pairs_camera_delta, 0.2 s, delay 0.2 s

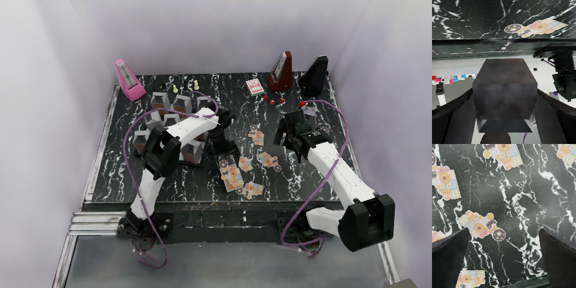R 291 -4 917, 22 -15 96, 94 29 -17, 88. L 47 97 917, 28 83 48, 95 -32 0, 62. Camera 956, -3 -48 -88

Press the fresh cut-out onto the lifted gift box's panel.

R: position x=+33 y=-40 z=+31 rotation rx=+4.3 ry=+0.7 rz=+7.4 grip=+1 | L: position x=-25 y=-23 z=-18 rotation rx=+14.0 ry=+0.8 rz=+3.1 grip=-4
